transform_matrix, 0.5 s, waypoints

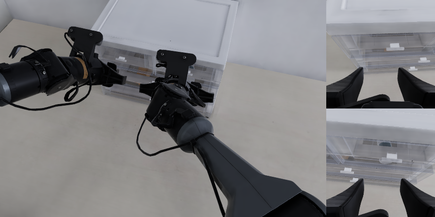R 440 1 166, 72 6 -69, 9 -100 1, 53. L 430 192 183, 70 -4 -71, -6 -100 0, 51. Camera 33 -78 692, 53 16 -83, 28 -96 0
right matrix: 0.684 0.091 0.724 0.440 0.073 -0.996 0.057 0.001 0.726 0.013 -0.687 0.166; gripper: 0.053
left matrix: 0.709 -0.061 0.702 0.430 -0.047 -0.998 -0.040 0.192 0.703 -0.005 -0.711 0.183; gripper: 0.051

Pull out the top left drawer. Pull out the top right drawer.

right matrix: 0.687 0.100 0.720 0.433 0.086 -0.995 0.056 -0.011 0.722 0.023 -0.692 0.184; gripper: 0.054
left matrix: 0.709 -0.065 0.702 0.430 -0.049 -0.998 -0.042 0.192 0.704 -0.005 -0.711 0.183
